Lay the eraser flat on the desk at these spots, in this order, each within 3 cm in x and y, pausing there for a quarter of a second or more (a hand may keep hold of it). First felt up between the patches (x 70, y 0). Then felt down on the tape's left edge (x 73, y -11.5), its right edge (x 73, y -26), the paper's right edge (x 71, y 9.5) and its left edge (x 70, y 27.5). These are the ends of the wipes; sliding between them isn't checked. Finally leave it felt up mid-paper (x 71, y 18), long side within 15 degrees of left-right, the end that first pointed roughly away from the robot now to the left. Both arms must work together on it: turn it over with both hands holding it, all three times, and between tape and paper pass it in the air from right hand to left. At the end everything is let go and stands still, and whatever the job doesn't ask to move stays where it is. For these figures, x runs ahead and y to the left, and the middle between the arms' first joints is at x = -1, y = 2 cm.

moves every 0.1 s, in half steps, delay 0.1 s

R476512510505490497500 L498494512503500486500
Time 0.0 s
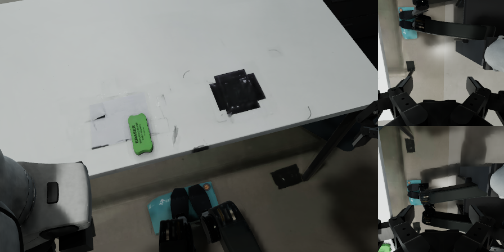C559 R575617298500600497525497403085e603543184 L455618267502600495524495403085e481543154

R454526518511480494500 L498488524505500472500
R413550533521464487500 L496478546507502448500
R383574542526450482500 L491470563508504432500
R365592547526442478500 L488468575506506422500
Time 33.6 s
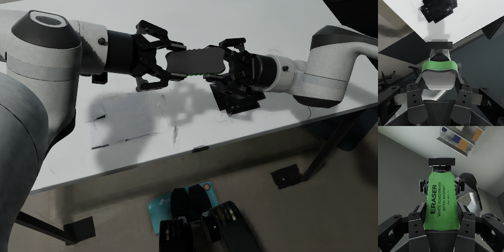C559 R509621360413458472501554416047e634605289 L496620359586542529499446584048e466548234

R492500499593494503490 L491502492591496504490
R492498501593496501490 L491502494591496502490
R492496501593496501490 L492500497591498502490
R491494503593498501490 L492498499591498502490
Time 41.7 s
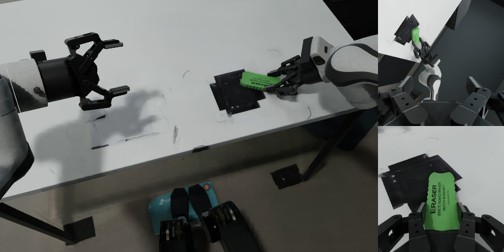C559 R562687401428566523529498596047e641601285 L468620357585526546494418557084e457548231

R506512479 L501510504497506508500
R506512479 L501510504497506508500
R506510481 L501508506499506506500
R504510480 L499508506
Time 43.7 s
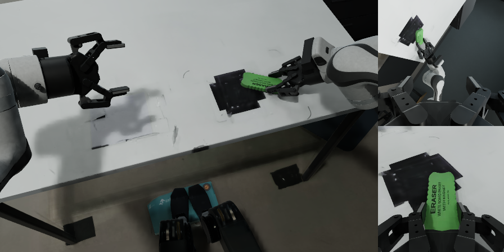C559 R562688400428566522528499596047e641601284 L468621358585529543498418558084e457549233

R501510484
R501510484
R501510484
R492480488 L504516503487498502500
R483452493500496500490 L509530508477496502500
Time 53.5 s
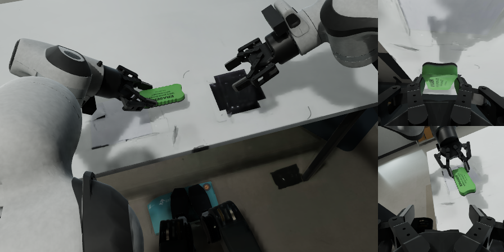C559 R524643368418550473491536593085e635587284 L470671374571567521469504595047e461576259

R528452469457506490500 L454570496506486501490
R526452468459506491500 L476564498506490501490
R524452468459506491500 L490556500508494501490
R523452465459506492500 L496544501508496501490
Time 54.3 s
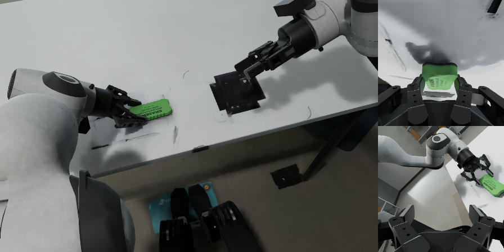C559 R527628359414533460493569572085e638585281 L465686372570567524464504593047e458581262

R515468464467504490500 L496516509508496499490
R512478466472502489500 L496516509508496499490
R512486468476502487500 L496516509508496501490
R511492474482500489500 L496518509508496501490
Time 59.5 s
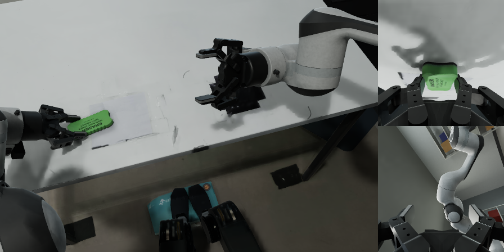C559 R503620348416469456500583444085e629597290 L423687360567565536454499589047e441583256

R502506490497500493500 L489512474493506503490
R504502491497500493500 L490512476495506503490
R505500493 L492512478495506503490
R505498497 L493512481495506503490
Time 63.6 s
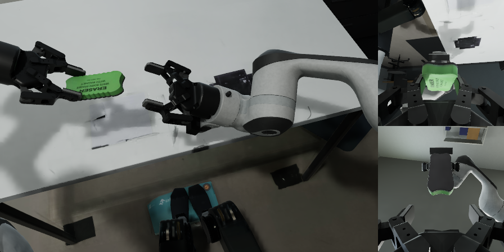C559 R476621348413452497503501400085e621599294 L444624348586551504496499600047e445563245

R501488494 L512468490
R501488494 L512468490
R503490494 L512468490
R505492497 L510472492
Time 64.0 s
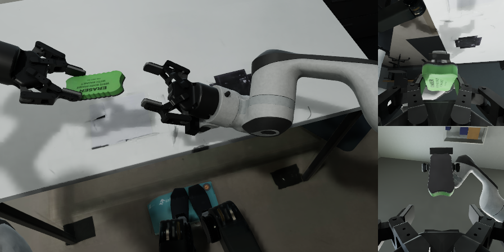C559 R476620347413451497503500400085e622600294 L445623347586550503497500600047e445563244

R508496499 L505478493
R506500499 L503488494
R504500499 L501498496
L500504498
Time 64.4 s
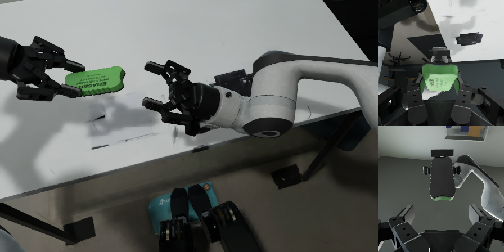C559 R477620347413450498502499400085e623601294 L445619346586550503497501600047e445561243

L502508498
R496500497 L502508498
R496502499 L502506498
L502506500
hold
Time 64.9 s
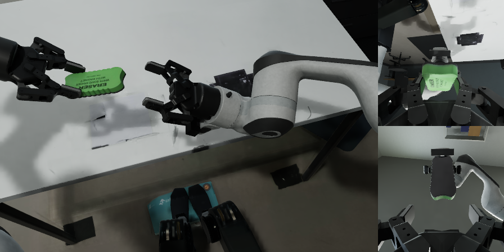C559 R477620347413450498503499400085e623601294 L446620346587550502497501600047e445561243

hold
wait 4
R476502498
R456502498
R429502497501500496500
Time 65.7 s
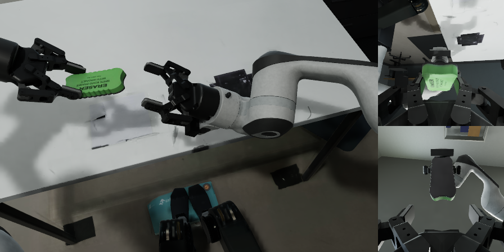C559 R475620346413451497503499400085e621601295 L446620346587550502497501600047e445561243

R413500500
R417498507500504498500
R428494513500508500500
R452494520500510502500
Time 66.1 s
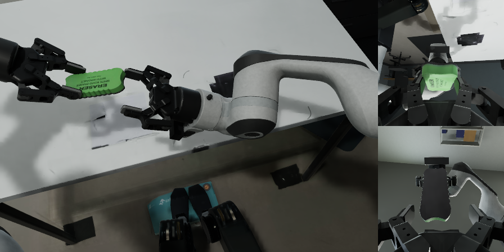C559 R463621343411454494506500400085e614601297 L446620346587550502496501600047e445561243

R471496523499510504500
R487496526499510506495
R495496526497510506495
R498496524497510506483
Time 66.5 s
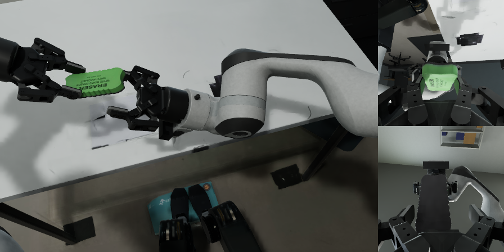C559 R459621343411455495506501400080e611601298 L445620346587550503497501600047e445561243

R496496522497508506488
R496494520499508506489
R497492516499506506500
R496494511499506506500
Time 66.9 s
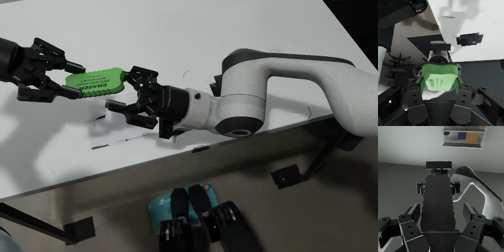C559 R459621345411454497504500400068e610602298 L445620346587550503497501600047e445561243

R496496509
R499498506
R501498504
R504498503
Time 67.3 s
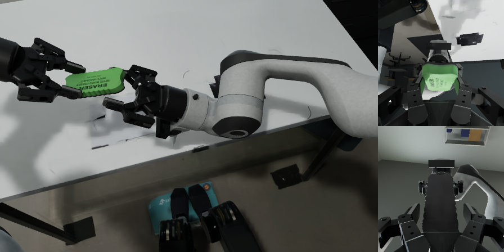C559 R458621346412452499502500400068e610603298 L446620346587550503497501600047e445561243

hold
R502498498500500498460
R502498498500498498460
R503498496500498498460
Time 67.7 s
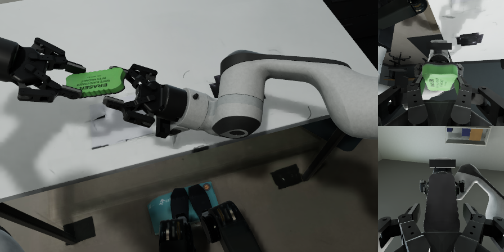C559 R458620346412452499501500400052e610604298 L446620346587550503497501600047e445561243

R503500496500498498460
R503500496500498498460
R503500496500498498460
R501500496500498498460
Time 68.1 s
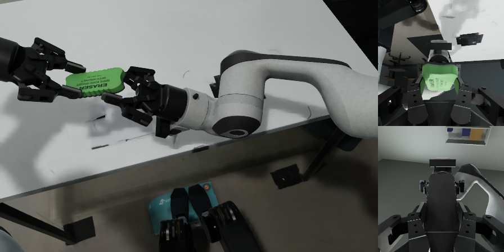C559 R459620346412452499501500400049e610603298 L446620346587550503497501600047e445561243

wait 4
R501500496510498500490 L500500500510500500490
R500500498520498500490 L500500500518500501490
R500500498539498499490 L500500498538500501490
R501500496557498502490 L499498496554500504490
R497498493573496503490 L496498491572498505490
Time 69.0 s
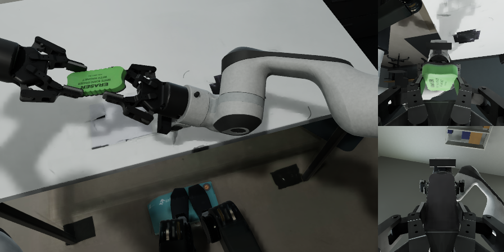C559 R459621347411454494500513401048e609603298 L446620348587548508498487599047e446559241

R496498491585494503490e451478503 L494496489584496507490
R494498491591494504490e445474502 L493494484590494506490
R492498488595492503490 L491494484594494507490
R492496488595492503490 L491496484594494507490
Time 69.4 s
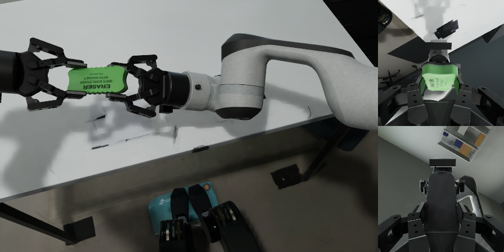C559 R460621348412459476499553415048e604601299 L447620347587541527499447585047e448553235

R494498491595494501490 L492496486595494505490
R496500491595494503490 L494498487594494507490
R497502493595494503490 L496500489592494507490
R497502495593494503490 L496500491592494507490
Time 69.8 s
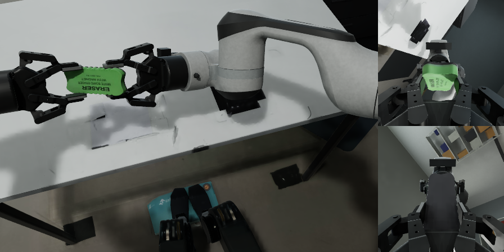C559 R459620347412478457500589455048e599595298 L446620346586521546498411545047e448549229

R497502495593494503490 L497500491592494507490
R499500496595494503490 L497498491592496507490
R499502496595494501490 L497500491593498505490
R498504498595496501490 L497504493593500505490
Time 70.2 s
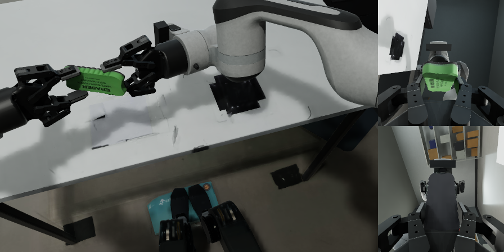C559 R459619347413495451498600494048e596590297 L446619345584503554500400505047e446550230

R498506500596498499490 L497506495593502505490
R498508500596498499490 L496508497595502505490
R498508500596500499490 L496510497595504505490
R500508500598502499490 L498510500595506505490
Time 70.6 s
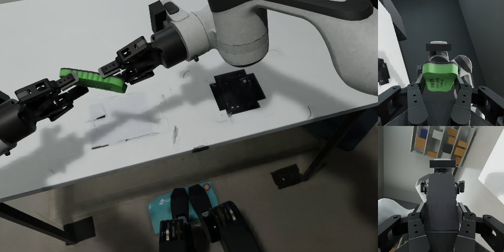C559 R459618347414516452495592540048e595582293 L446619345583480551503409460047e440557234

R502508500598504499490 L500510500595506505490
R504508501598506499490 L502510502597508505490
R506508503598506497490 L504510503597508505490
R508508501598506497490e518426448 L506510503597508505490
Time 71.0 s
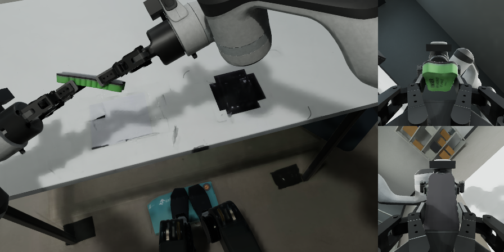C559 R458618347412533465493563577048e597573288 L445619345584460538505437423046e433568242

R508510499598504497490 L506512501596508507490
R507512497590504496490 L504512499588508510490
R505512497580504496490 L502512498579508510490
R505510497564504495490 L502510498563508509490
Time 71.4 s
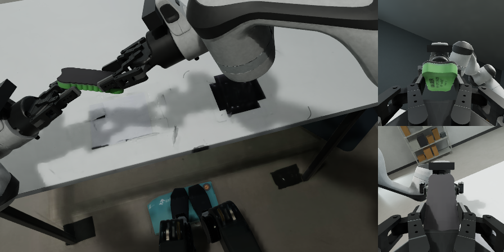C559 R458618347412544484494524597048e599565283 L445620345584449518506475403046e428582248

R504510499549502497490 L502508498549506509490
R504508499535502496490 L502506498535506508490
R504508501527500497490 L503504496527504507490
R504506499519500497490 L499502496519504508539
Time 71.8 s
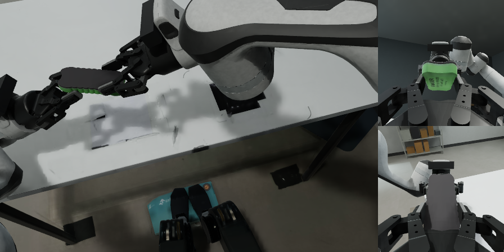C559 R458618347411546493496506600048e600563281 L445621346585448508505493400046e427590251

R504506499513500496490 L495502495513504506539
R504506499511500498490 L487500494511504506539
R505506497509500497490 L479500492509504506532
R502528511507496493490 L472500489507504505520
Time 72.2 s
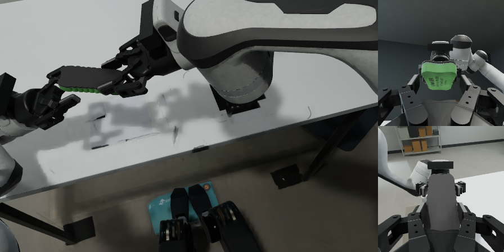C559 R458618347411546496497503600048e600563281 L445621346585448507506496400077e426592252

R502548523506492491490 L464500487505506505508
R497582548504488487490 L460500485505506505500
R490608567503484482490 L458498482504508503500
R479622582501482484490 L459496480504508503500
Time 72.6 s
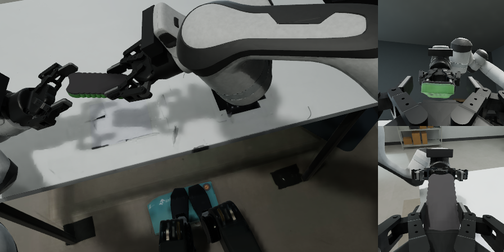C559 R461628351416554494493499600048e597565282 L441621347586449508508498400084e425594251

R468628586501480486490 L461496479502510502500
R463636583498482489490 L461494479502510502500
R463644581496482491490 L461494479502510502500
R466652575496484491490 L462494477502512502500
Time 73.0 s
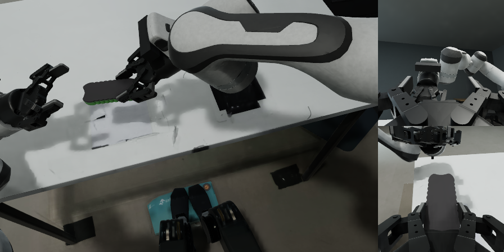C559 R460645361423562489484498599048e588574288 L437621346586449508509498400084e423596251

R469656572497484493490 L460494476502512502500
R471650560497488495490 L460494474502512502500
R473644550498488498490 L460494474502510502500
R477628536498492498490 L462494473502510502500
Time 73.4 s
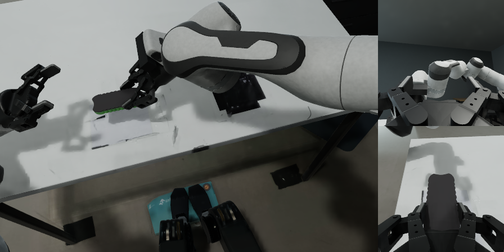C559 R458666369427566484479500598048e580588294 L432620345586449508508498400084e422597250

R481614527500494500490 L463494471502510502500
R484592519 L463494471502510502500
R487576514 L463494469502510502500
R488562510 L463494467502510502500
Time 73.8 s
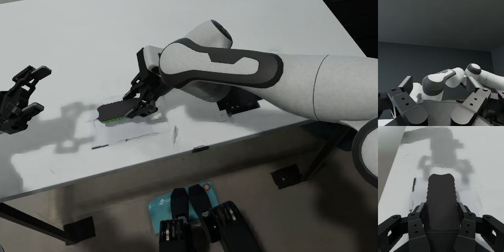C559 R457679371427566483478500598048e576598297 L428620343586449508508499400084e420599249

R488552510 L465496467502510502500
R488546508 L466496465502510502500
R488542508 L468496464501510504500
R489542506 L472498464499510504500
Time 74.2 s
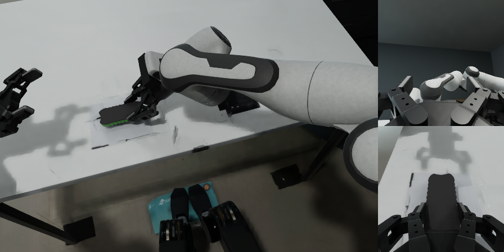C559 R457683371427566483478500597048e575601297 L424619341585448508508499400084e418599248

R489542506 L474498463499512504500
R491542506 L480498466499512504500
R491540506 L483498469501512504500
R491540506 L487500471501510504500
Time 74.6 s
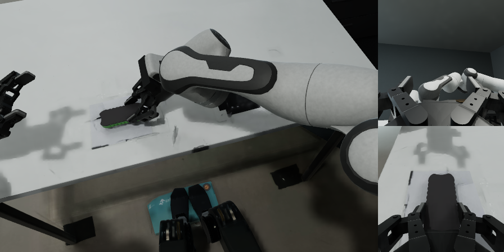C559 R457685371427566483478501597048e575603297 L422619339585448507508499400084e417599247

R489540506 L489500474501510504500
R489536506 L490500476499510504500
R489532506 L490500476499510504500
R489530506 L492500476499510506500
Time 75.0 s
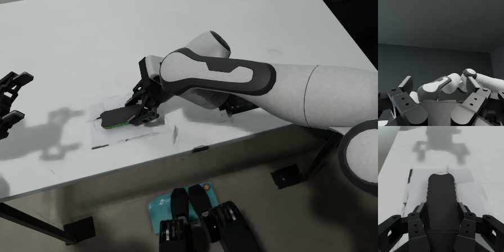C559 R457686371427566483477501597048e575604297 L422619339585448507508499400084e417599246

R491528506 L492500476499510506500
R491528506 L491500482501508504500
R491526506 L492498488502506502500
R495522507 L496500497
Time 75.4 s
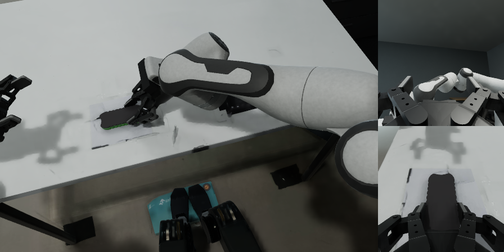C559 R456687371427566483477500597048e574605297 L420619336587450504504499400084e417600246

R499518506 L500500500
R503516505 L504502503
R506514503 L504500503
R506514503
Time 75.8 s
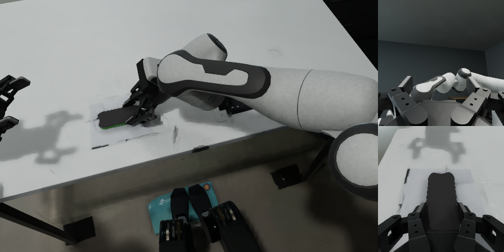C559 R455688372426565482477500597048e573607297 L420619336587450503503499400084e416601246

R506514503
R506514503
R506512501
R506512501
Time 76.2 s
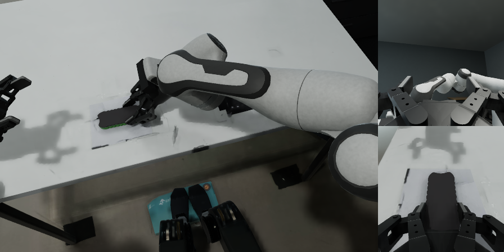C559 R455688372426565482477500597048e573607297 L421619336586450503503500400084e416602246

R504508501500500498537
R500502500500500500537
R506478501500500500537
R512454502500500500530
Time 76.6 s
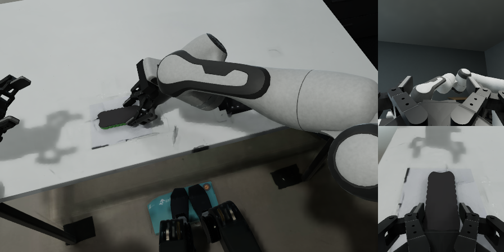C559 R455689372427566482476500597069e573606297 L420619336586450503503500400084e416602246

R529412509500502502516
R547376513
R561366509
R570372496
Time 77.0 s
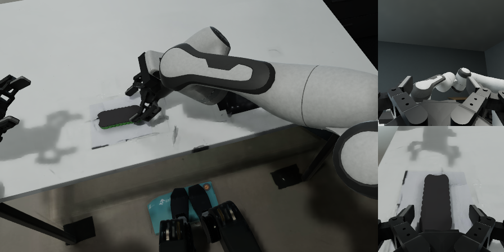C559 R458679376426565485477497597085e575603297 L420619336586450503503500400084e416602246

R564398483492498497500
R553420475492500497500
R538444470490500498500
R526458468490502498500
